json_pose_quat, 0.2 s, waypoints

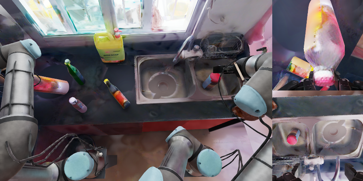R 373 -360 412, 46 2 -89, 1 100 3, 87. L 430 686 268, -12 27 -96, -93 -37 1, 43. Camera 38 22 987, 40 1 -92, -2 -100 -2
{"right": {"position": [0.373, -0.360, 0.412], "rotation": [0.235, 0.007, 0.972, 0.012], "gripper": 0.087}, "left": {"position": [0.430, 0.686, 0.268], "rotation": [0.078, -0.818, 0.555, 0.126], "gripper": 0.043}}

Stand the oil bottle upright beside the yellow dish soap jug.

{"left": {"position": [0.439, 0.659, 0.311], "rotation": [0.120, -0.808, 0.547, 0.181], "gripper": 0.004}}
